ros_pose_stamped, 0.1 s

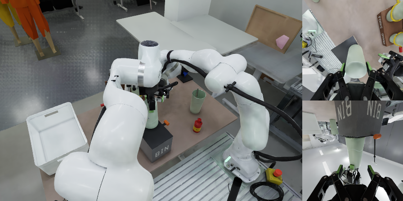R 415 -66 247, -70 71 12, -71 -70 1, 83. L 352 -2 291, -1 -1 -100, 92 -40 0, 70. Camera -182 337 982, 59 -38 -72, -54 -84 1
right_pose: {position: {x: 0.4149, y: -0.0660, z: 0.2468}, orientation: {x: -0.613, y: 0.259, z: 0.689, w: 0.287}}
right_gripper: {position: 0.0834}
left_pose: {position: {x: 0.3516, y: -0.0021, z: 0.2911}, orientation: {x: 0.836, y: 0.549, z: -0.005, w: 0.001}}
left_gripper: {position: 0.0695}

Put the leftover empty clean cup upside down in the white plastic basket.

right_pose: {position: {x: 0.4148, y: -0.0661, z: 0.2468}, orientation: {x: -0.613, y: 0.259, z: 0.689, w: 0.287}}
left_pose: {position: {x: 0.3515, y: -0.0022, z: 0.2968}, orientation: {x: 0.836, y: 0.549, z: -0.005, w: 0.001}}
left_gripper: {position: 0.0295}
